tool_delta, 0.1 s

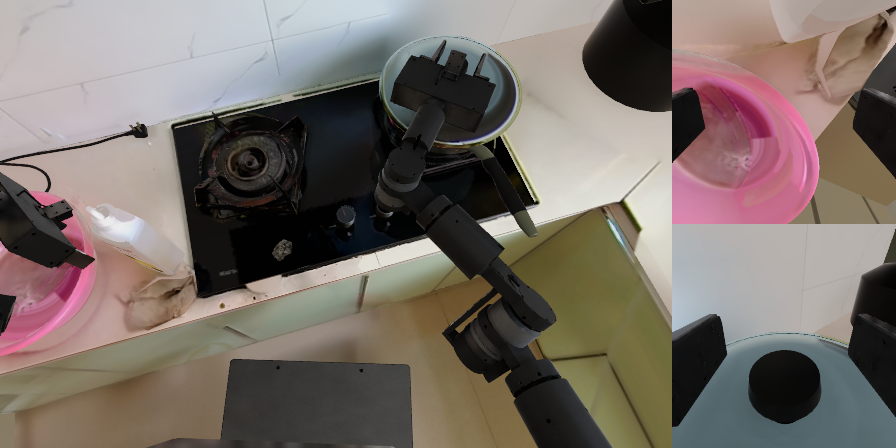R 225 574 569, 43 18 88, 90 0 -44, 69. L -482 647 226, 1 100 -3, 72 -3 -69, 86. Camera 832, -2 93 37, 100 2 0

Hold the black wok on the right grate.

R506501499500500499499 L500500500
